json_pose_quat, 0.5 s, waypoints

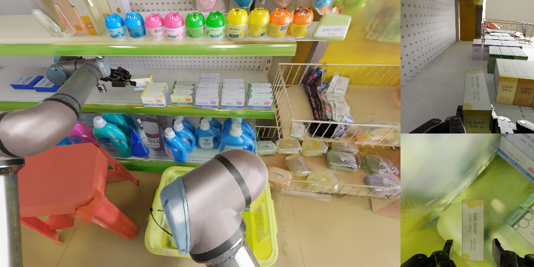R 282 126 94, -11 11 -99, 66 -73 -16, 56. L 816 405 588, 14 -89 -42, -99 -16 0, 34. Camera 74 -20 1093, 64 10 -76, 10 -99 -5
{"right": {"position": [0.282, 0.126, 0.094], "rotation": [0.073, -0.930, -0.360, 0.033], "gripper": 0.056}, "left": {"position": [0.816, 0.405, 0.588], "rotation": [0.349, 0.642, -0.548, 0.407], "gripper": 0.034}}

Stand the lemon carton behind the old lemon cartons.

{"right": {"position": [0.291, 0.135, 0.070], "rotation": [0.073, -0.930, -0.359, 0.033], "gripper": 0.057}, "left": {"position": [0.838, 0.364, 0.584], "rotation": [0.367, 0.615, -0.579, 0.389], "gripper": 0.000}}
